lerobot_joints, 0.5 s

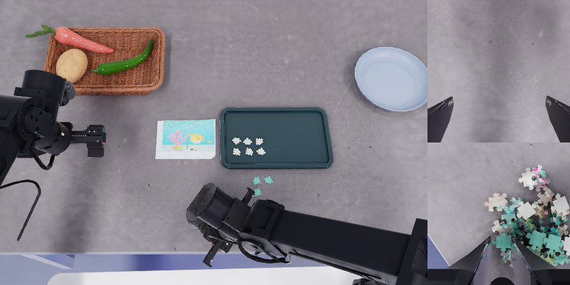R joints 60 90 47 -26 5 3, 175 -30 22, 24 26 -93, 82 -57 5, 18. L joints -7 86 73 -62 -2 -7, 312 264 139, 24 0 -97, -1 -100 0, 87. Camera -4 -3 848, 41 -2 -91, -3 -100 1
{"right_j1.pos": 59.9, "right_j2.pos": 89.7, "right_j3.pos": 47.0, "right_j4.pos": -26.2, "right_j5.pos": 5.3, "right_j6.pos": 3.3, "right_grip.pos": 21, "left_j1.pos": -6.9, "left_j2.pos": 86.2, "left_j3.pos": 72.9, "left_j4.pos": -62.3, "left_j5.pos": -2.4, "left_j6.pos": -7.4, "left_grip.pos": 99}

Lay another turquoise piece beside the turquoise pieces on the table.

{"right_j1.pos": 59.8, "right_j2.pos": 89.7, "right_j3.pos": 47.0, "right_j4.pos": -26.2, "right_j5.pos": 5.3, "right_j6.pos": 3.3, "right_grip.pos": 14, "left_j1.pos": -6.9, "left_j2.pos": 86.2, "left_j3.pos": 72.9, "left_j4.pos": -62.3, "left_j5.pos": -2.4, "left_j6.pos": -7.4, "left_grip.pos": 100}
